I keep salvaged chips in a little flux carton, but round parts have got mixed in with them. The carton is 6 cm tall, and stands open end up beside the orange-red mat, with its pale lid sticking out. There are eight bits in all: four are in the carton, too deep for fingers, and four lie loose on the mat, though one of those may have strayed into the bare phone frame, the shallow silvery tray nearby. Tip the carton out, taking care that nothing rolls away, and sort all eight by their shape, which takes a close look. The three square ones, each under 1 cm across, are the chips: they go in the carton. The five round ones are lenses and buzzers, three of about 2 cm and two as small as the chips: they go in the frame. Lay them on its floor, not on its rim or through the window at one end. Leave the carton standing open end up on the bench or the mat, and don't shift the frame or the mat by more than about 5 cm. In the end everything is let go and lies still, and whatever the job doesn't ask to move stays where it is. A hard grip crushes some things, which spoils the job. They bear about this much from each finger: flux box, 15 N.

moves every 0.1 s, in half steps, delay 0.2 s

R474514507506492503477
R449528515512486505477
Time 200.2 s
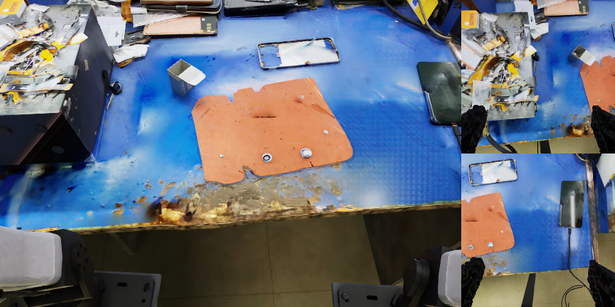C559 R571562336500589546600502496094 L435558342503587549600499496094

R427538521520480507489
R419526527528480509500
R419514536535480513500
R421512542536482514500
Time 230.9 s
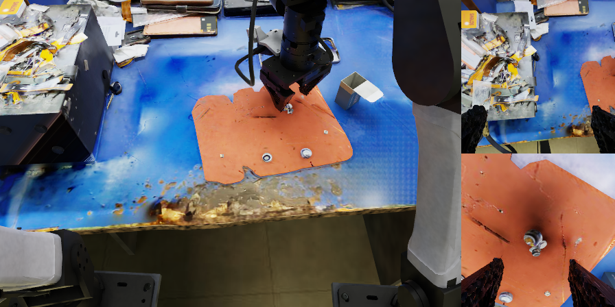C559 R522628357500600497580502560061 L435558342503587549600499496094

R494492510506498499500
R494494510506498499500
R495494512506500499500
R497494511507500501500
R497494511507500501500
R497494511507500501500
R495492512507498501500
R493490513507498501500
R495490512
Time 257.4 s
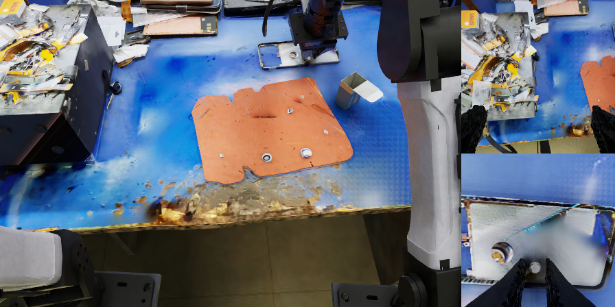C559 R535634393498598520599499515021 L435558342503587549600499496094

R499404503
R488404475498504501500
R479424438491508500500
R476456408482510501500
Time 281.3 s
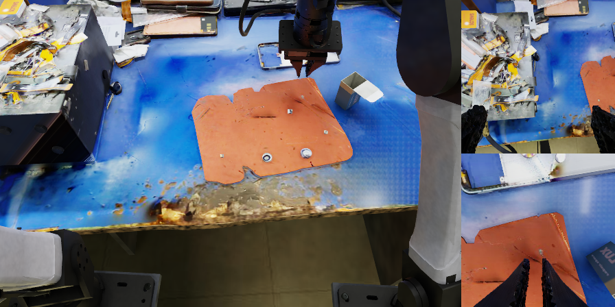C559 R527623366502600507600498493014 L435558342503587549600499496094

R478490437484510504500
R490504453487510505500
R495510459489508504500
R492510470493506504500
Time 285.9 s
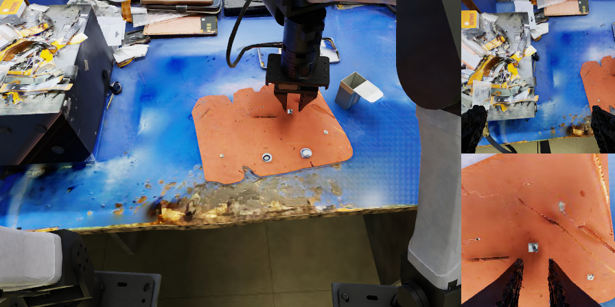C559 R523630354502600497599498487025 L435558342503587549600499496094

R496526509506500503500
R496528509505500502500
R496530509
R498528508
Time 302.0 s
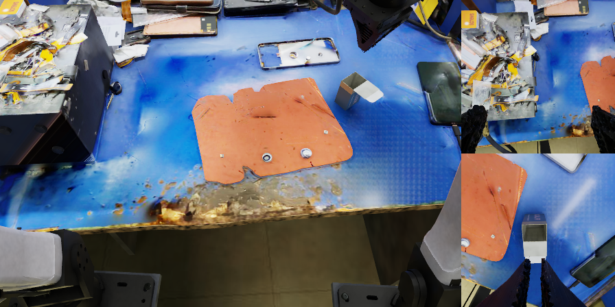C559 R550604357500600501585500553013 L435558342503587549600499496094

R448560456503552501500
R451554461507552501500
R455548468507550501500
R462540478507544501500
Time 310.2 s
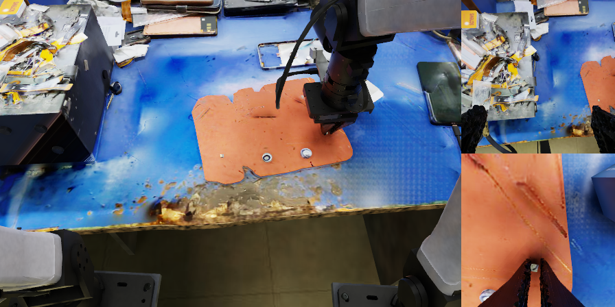C559 R538634344500600502600500509009 L435558342503587549600499496094

R499500494497500499495
R500500496497498499495
R499454494497498499495
R499406494497498499506
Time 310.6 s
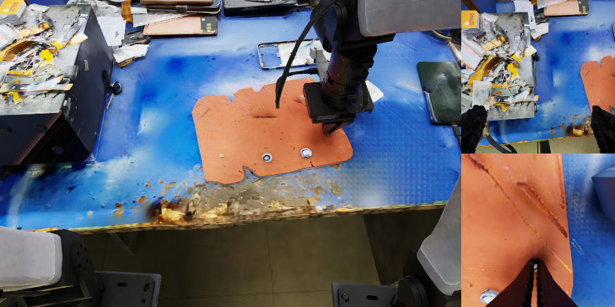C559 R538634344500600502600500509006 L435558342503587549600499496094

R512388514497484499500
R527384535500468500500
R540394539500454500500
R554408534495446498500
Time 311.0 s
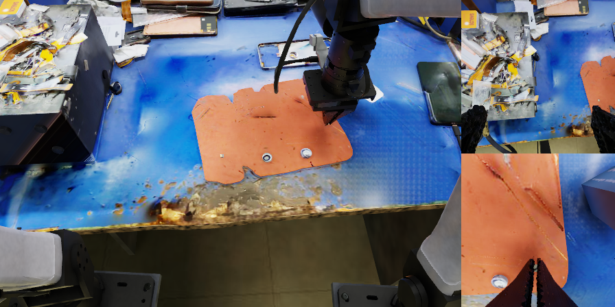C559 R537624348499600502599500514006 L435558342503587549600499496094

R555424529491442496500
R552434528488438495500
R550434527488436495500
R551430529489436497500
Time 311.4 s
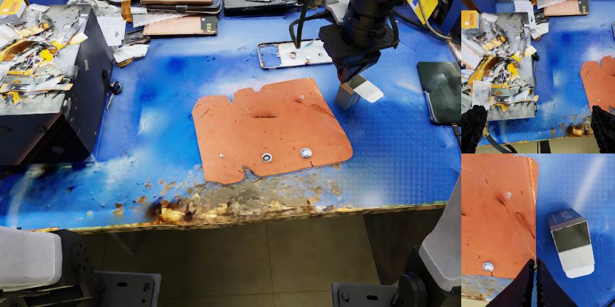C559 R544612359499600505594499535006 L435558342503587549600499496094

R539462508489452497500
R524496486489466497500
R513520470486478496500
R510524474487486498500
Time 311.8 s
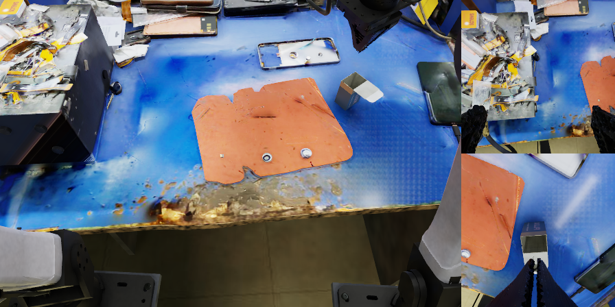C559 R550605366499600505584498555006 L435558342503587549600499496094

R510518485495490498500
R508516493497492499500
R508516498499494498500
R508514502502494499500
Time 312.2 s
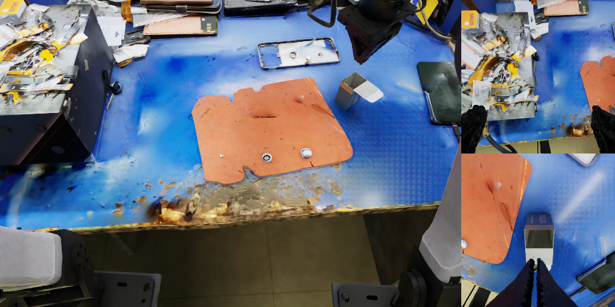C559 R550610362499600499582501558006 L435558342503587549600499496094

R509514504502494499500
R506510503
R507504505503494498500
R507500505
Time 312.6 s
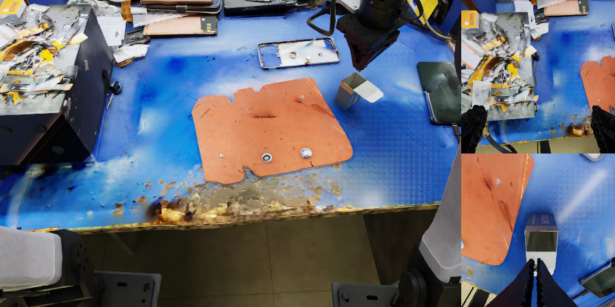C559 R550612362499600499581501558006 L435558342503587549600499496094

R508500502
R506496503
R508496502
R508496502
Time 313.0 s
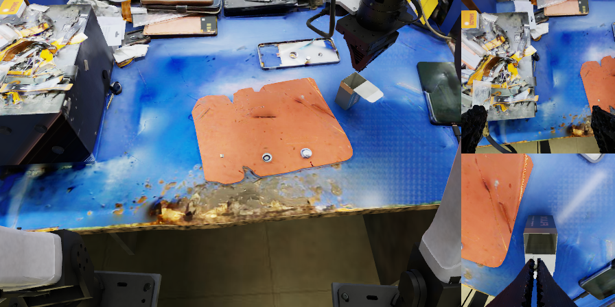C559 R550612362499600499581501558006 L435558342503587549600499496094

R507496501
R507496501
R507496501
R507496501
R508496502
R507496501
R507496501
R505496502
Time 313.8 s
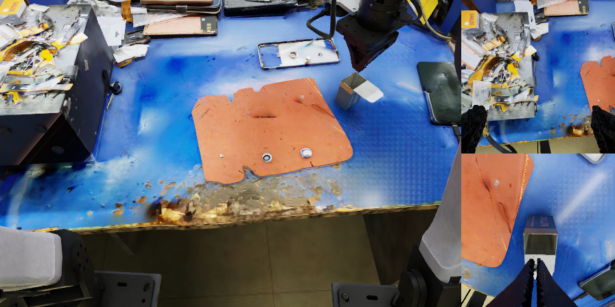C559 R550613362499600499580501560006 L435558342503587549600499496094

R506496503
R506494503
R506494503
R506494503
R505494502
R506494503
R506494503
R505494502
R505494502
R505494502
R506502503
R506510503
R506518503
R507524501500502500500
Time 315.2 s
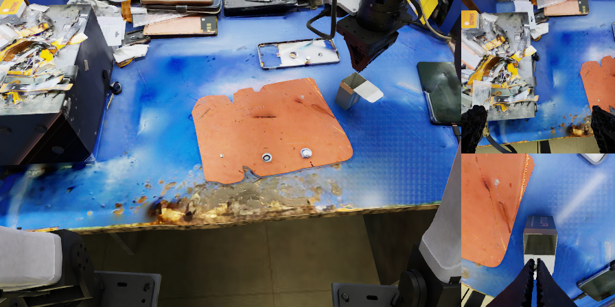C559 R550613362500600500580501560006 L435558342503587549600499496094

R506524503
R506518503
R505518504
R504520503
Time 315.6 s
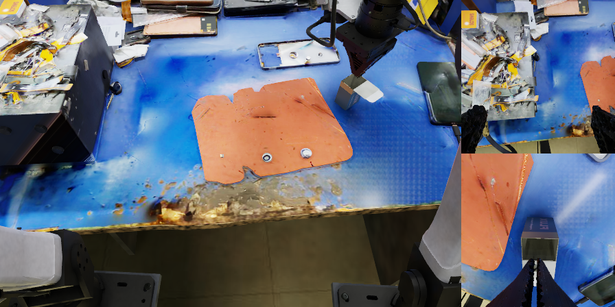C559 R550616362500600499580501560006 L435558342503587549600499496094

R504522503
R504524503
R504524503
R504520503
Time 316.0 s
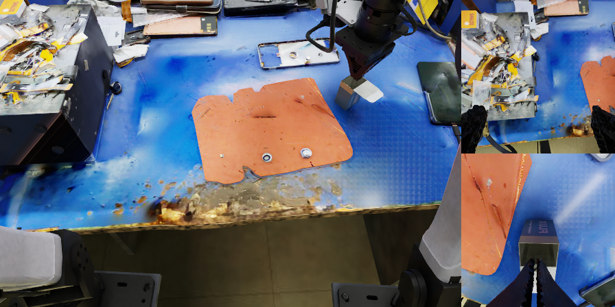C559 R550618362500600500580500560006 L435558342503587549600499496094

R504516503
R504510503
R503510501
R503508498
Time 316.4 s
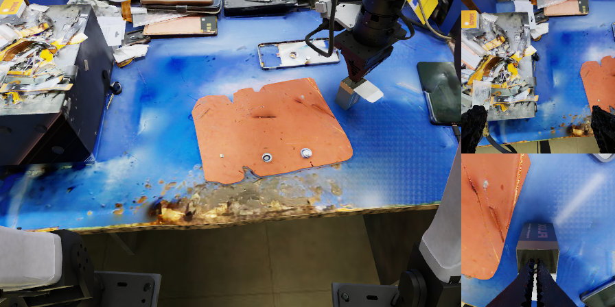C559 R550620362500600500580500560006 L435558342503587549600499496094

R503508498
R503508498
R503508498
R503508498
R503508498
R503508498
R503508498
R503508498
R502506499
hold
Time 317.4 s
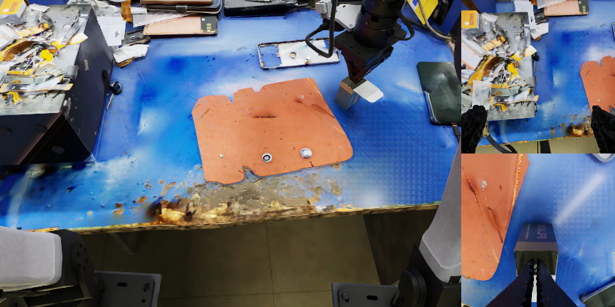C559 R551620362500600500580500560006 L435558342503587549600499496094

hold
hold
R500500500500500500514
R500500500500500500506
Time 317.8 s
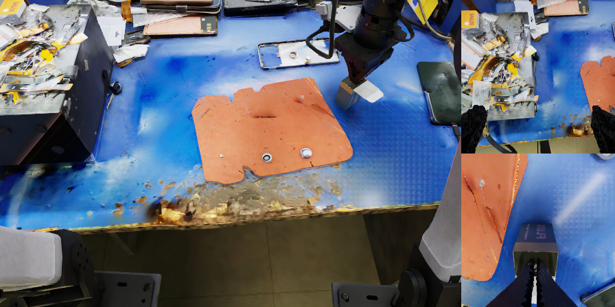C559 R551621362500600500580500560005 L435558342503587549600499496094

hold
hold
hold
hold
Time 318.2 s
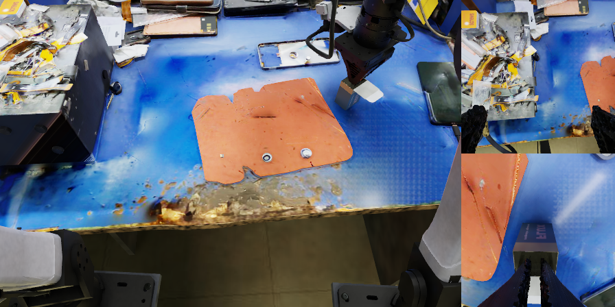C559 R551621362500600500580500560012 L435558342503587549600499496094

hold
R500460500
R500420500
R500382500
R501362493
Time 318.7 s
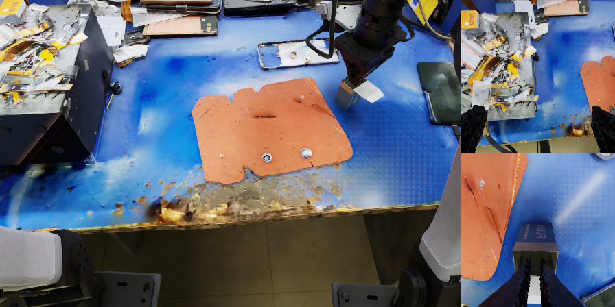C559 R551618363500600500580500560012 L435558342503587549600499496094

R483416454493500499500
R469474421486500499500
R456514401483500498500
R446508409495502498500
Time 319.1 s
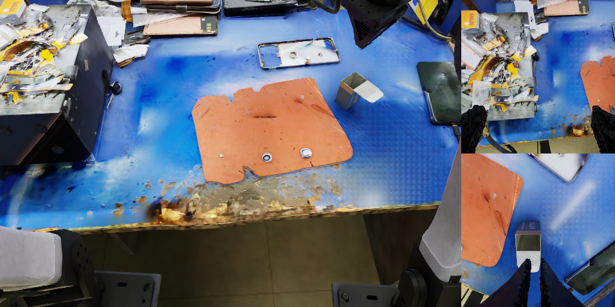C559 R550606364499600502580499560012 L435558342503587549600499496094

R441494428507504501500
R444492445516506500500
R444496453517508502500
R442504454517508502500
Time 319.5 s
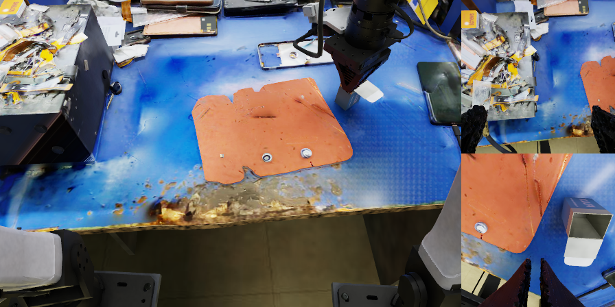C559 R542613347501600493579504562012 L435558342503587549600499496094

R443506456515508503500
R442506454515508503500
R445504460516508505500
R450502464516510505500
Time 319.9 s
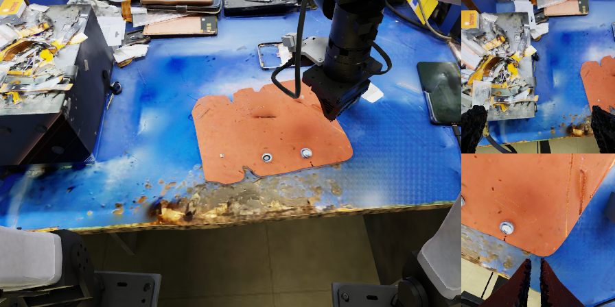C559 R534618337502600493578503562012 L435558342503587549600499496094

R459496475515510506500
R470500492515510506500
R480504505515508506500
R486506508512508505500
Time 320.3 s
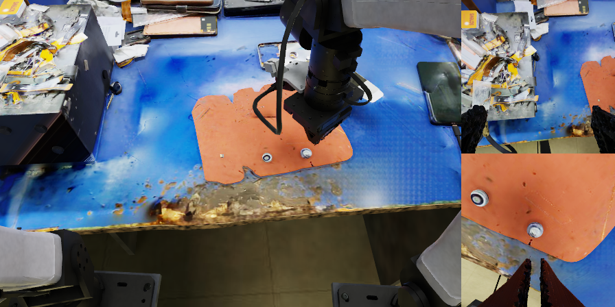C559 R529623330502600494579502561012 L435558342503587549600499496094

R487504510512506505500
R487502510510504506500
R488504507509504504500
R489504504506502503500
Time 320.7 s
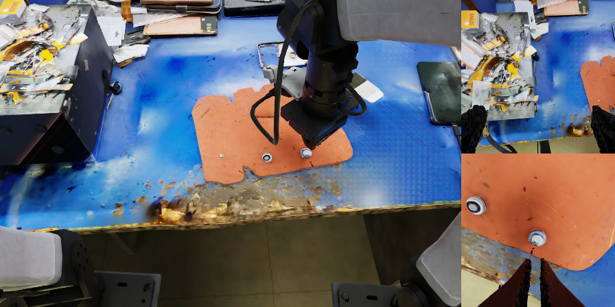C559 R528626331501600497580501560012 L435558342503587549600499496094

R489506504506502503500
R489506504505502502500
R490502503
R489498501
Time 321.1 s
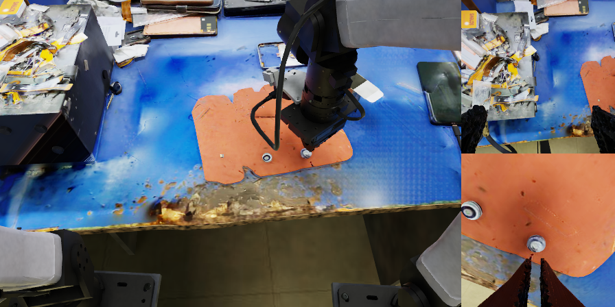C559 R528628331501600498580500560012 L435558342503587549600499496094

R491498500
R491498500
R493496499
R492496498
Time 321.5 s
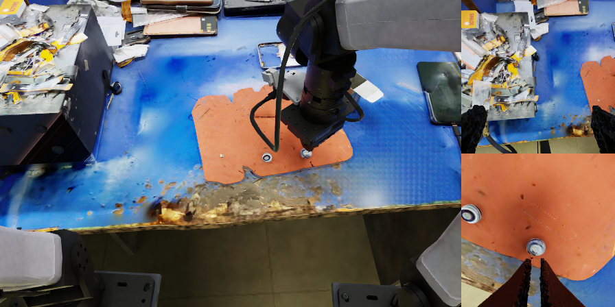C559 R528628331500600499580500560012 L435558342503587549600499496094

R492496498
R492496498
R493496499
R493496499
R495496498
R496496500
R496496500
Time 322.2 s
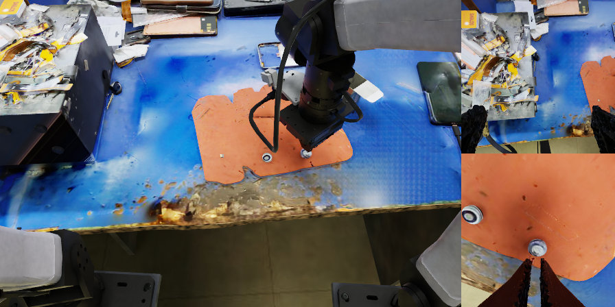C559 R528628331500600499580500560012 L435558342503587549600499496094

R496496500
R496496500
R496496500
R496496500
R498496501
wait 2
